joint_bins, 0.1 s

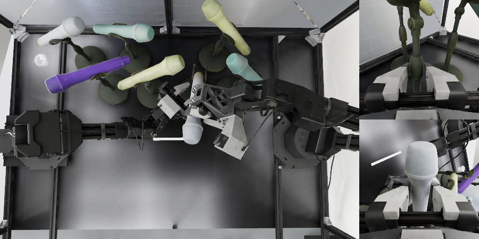R joints -19 -11 13 21 56 -96, 64 -59 307, -12 64 -76, 35 74 57, 34. L joints 5 32 19 -51 -55 30, 184 -80 127, 70 -71 -12, -71 -70 0, 24. Camera 4 -14 927, 8 -1 -100, 0 -100 1

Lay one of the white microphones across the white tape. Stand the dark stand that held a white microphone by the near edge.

137 127 125 121 129 141 0 128 128 128 128 128 128 0
